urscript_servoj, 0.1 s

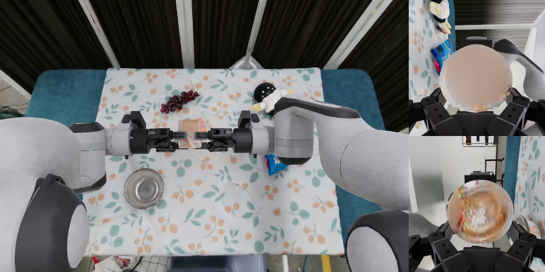R joints -10 33 15 -122 84 96 -109, 495 40 181, -9 100 1, 0 1 -100, 79. L joints -9 29 19 -130 -90 81 22, 493 76 182, 9 -100 -1, 1 0 100, 80. Camera 253 5 865, 36 2 -93, 7 -100 0
servoj([-0.1725, 0.5818, 0.2555, -2.1260, 1.4702, 1.6743, -1.8948]) # right
rq_move(17) # right
servoj([-0.1545, 0.5022, 0.3302, -2.2624, -1.5795, 1.4067, 0.3828]) # left
rq_move(15) # left

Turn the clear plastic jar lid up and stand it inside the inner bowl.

rq_move(124) # right
rq_move(135) # left
